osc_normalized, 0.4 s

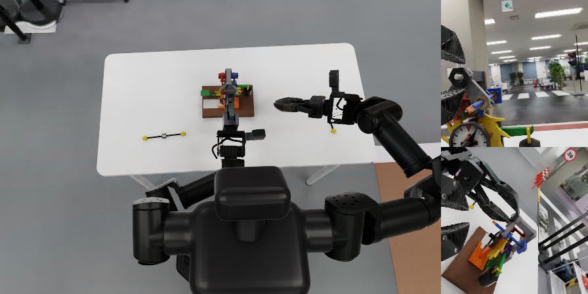R 456 -152 242, 28 89 -35, 67 -44 -59, 17. L 539 22 210, 100 0 -1, -1 9 -100, 33. Camera -24 57 1250, 30 0 -95, -2 -100 -1

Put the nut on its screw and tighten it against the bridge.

[0.000, 0.000, 0.000, 0.000, 0.000, 0.000, 0.63, -0.002, -0.002, -0.009, -0.132, -0.014, -0.001, 1.00]
